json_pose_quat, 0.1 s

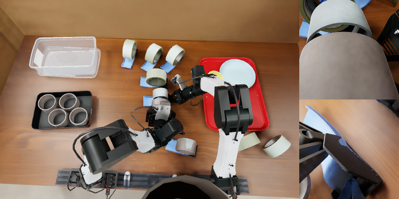R 381 -69 18, -7 74 -67, 57 -52 -63, 0. L 313 -20 64, 90 1 -45, -2 -100 -6, 80. Camera 0 13 908, 39 2 -92, 5 -100 0
{"right": {"position": [0.381, -0.069, 0.018], "rotation": [0.395, -0.868, -0.286, -0.090], "gripper": 0.000}, "left": {"position": [0.313, -0.020, 0.064], "rotation": [0.022, -0.850, 0.024, -0.526], "gripper": 0.080}}

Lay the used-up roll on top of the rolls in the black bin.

{"right": {"position": [0.379, -0.073, 0.011], "rotation": [0.384, -0.874, -0.286, -0.085]}, "left": {"position": [0.290, -0.010, 0.098], "rotation": [0.001, -0.859, 0.028, -0.511], "gripper": 0.040}}
